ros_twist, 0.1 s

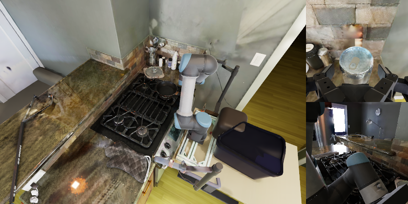R 300 -581 122, -3 -82 -57, -100 4 0, 85. Camera 33 706 1072, 31 -57 -76, -88 -47 0

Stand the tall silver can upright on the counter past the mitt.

twist: {linear: {x: 0.000, y: 0.000, z: 0.000}, angular: {x: 0.00, y: 0.00, z: 0.00}}
gripper: {position: 0.045}
